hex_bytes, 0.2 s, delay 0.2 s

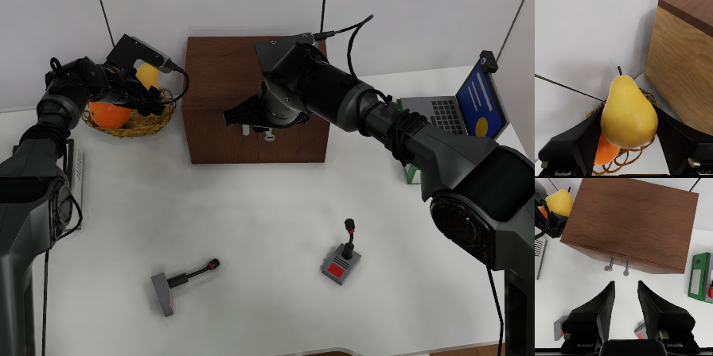R 8 670 572, -13 88 45, 96 0 27, 35. L -238 771 727, 23 75 62, 84 17 -51, 69. Camera 869, 0 83 56, 100 0 0

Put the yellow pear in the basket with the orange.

800800800800800800A9D7D07FD8348037F87F362D
